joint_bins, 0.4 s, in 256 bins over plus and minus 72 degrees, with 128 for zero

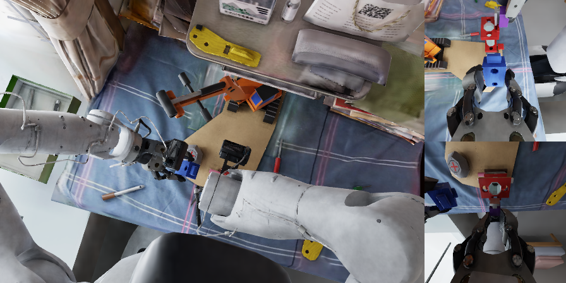R joints 45 -93 -45 -119 124 38 -10, 254 -17 199, 7 1 -100, -5 -100 -1, 21. L joints -20 -45 63 -106 37 -17 26, 292 104 163, -4 -81 -58, -100 5 1, 43. Camera 218 8 1192, 16 4 -99, 27 -96 0

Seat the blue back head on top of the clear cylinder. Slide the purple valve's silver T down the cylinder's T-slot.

129 127 127 128 129 126 129 0 130 128 127 127 129 131 131 0
